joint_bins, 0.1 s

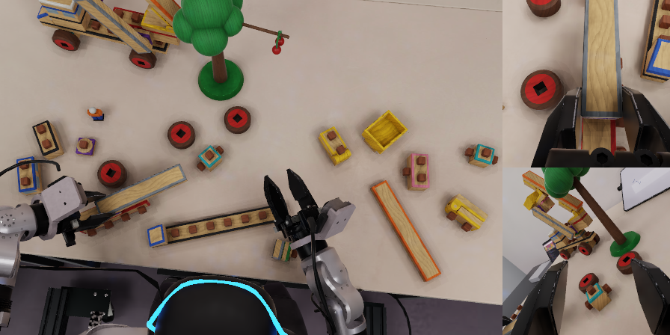R joints 5 -19 9 -37 60 19 1, 279 -61 129, 87 48 7, 42 -66 -62, 48. L joints 21 77 23 -9 -42 12 -65, 219 231 83, 38 -64 -67, -86 -50 -1, 31. Camera 75 -31 917, 27 2 -96, 9 -100 0

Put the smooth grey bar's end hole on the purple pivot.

128 128 128 128 128 128 128 145 123 129 122 131 128 128 127 0
